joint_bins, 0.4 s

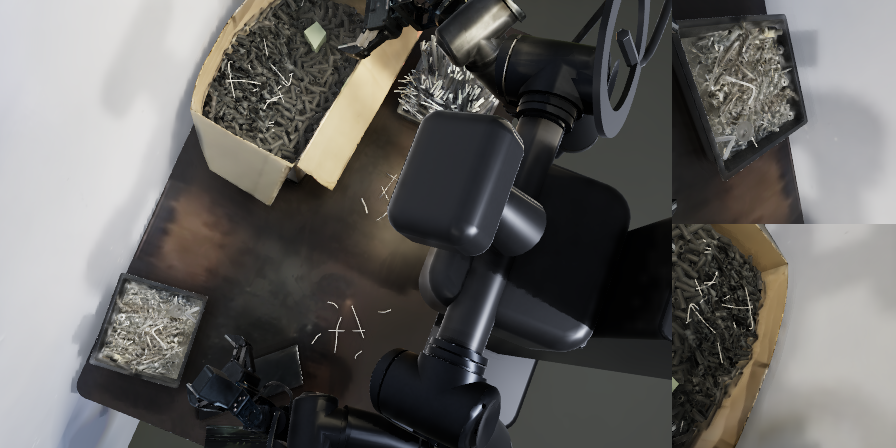R joints 22 -8 -24 -153 13 72 51, 355 -325 266, 79 23 -58, 26 -97 -2, 107. L joints 31 10 21 -128 0 43 -35, 358 336 128, 77 -22 -60, -27 -96 1, 107. Camera 151 194 1356, 6 -15 -99, -93 -38 0

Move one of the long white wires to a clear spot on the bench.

128 128 128 128 128 128 128 255 130 127 123 103 143 175 141 182
